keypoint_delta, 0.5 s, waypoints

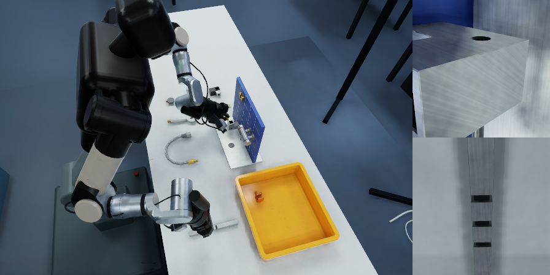R 2 1013 353, 30 95 8, -25 0 97, 36. L 94 1062 895, 69 70 19, -68 71 -19, 11. Camera 1114, 0 81 59, 100 0 0

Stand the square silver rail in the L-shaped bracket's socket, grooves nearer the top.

R500500500501500496499500504 L501500496508493501492509497
